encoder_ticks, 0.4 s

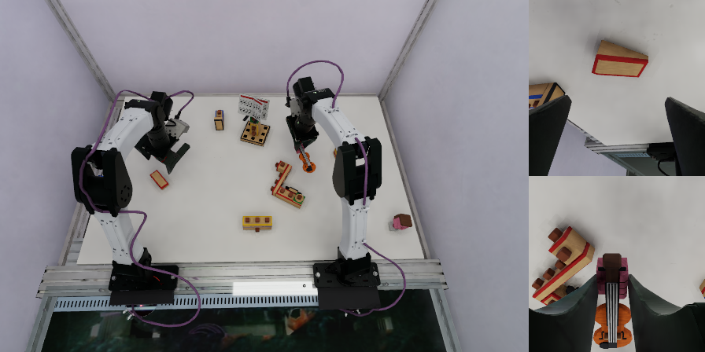R joints 14 122 108 -62 -4 -2, 422 -185 105, 23 13 -97, 31 -95 -5, 26. L joints -8 113 93 -66 -7 24, 356 291 97, 9 11 -99, -51 -85 -14, 86. Camera -154 -36 928, 48 -3 -88, -2 -100 2
2213,3439,3281,1345,2001,2020,26,1959,3332,3108,1294,1966,2323,86

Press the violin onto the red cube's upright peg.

2307,3422,3207,1384,2091,2290,0,1966,3205,2989,1393,1893,2175,86
